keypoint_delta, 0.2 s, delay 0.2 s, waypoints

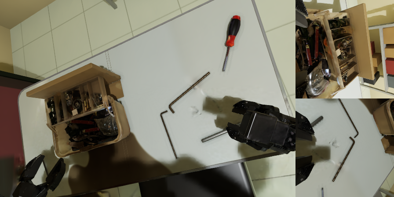R 15 597 16, -59 77 24, 33 -4 94, 31. L -588 532 -110, 4 57 82, 100 0 -5, 82. Camera 727, -38 92 13, 92 38 0

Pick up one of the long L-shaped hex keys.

R458549504569531422511533415
